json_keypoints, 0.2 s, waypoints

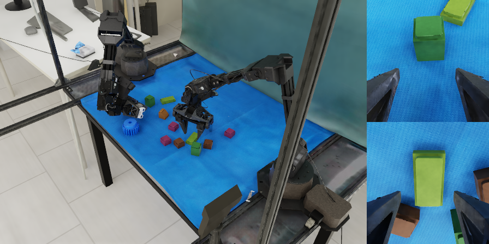R -88 -79 37, 1 0 -100, 35 -94 0, 52. L -137 208 30, 87 18 -45, 18 -98 -5, 53. Camera -711 -804 891, 48 60 -64, 78 -63 0
{"right": {"points": [-88.8, -79.3, 156.6, -100.5, -45.7, 36.5, -75.5, -112.9, 36.7]}, "left": {"points": [-242.1, 185.7, 83.9, -130.5, 171.9, 28.3, -143.8, 243.6, 31.8]}}

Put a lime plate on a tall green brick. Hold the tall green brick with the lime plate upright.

{"right": {"points": [-88.7, -79.4, 156.5, -100.6, -45.4, 36.5, -75.5, -113.0, 36.6]}, "left": {"points": [-243.4, 185.7, 87.3, -130.3, 170.7, 35.4, -143.7, 241.8, 36.1]}}
